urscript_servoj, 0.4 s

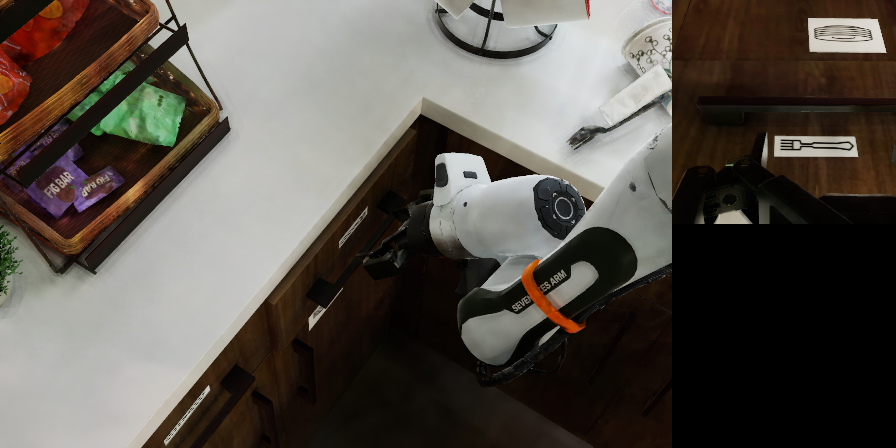R joints -25 42 24 -127 -31 202 -12, 646 99 -74, 54 34 -77, -53 85 0, 88. Camera 79 403 920, 51 -21 -83, -39 -92 0
servoj([-0.4420, 0.7369, 0.4105, -2.2225, -0.5485, 3.5174, -0.2108])
rq_move(0)

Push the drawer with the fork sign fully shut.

servoj([-0.3940, 0.7929, 0.4132, -2.1249, -0.5249, 3.4770, -0.2163])
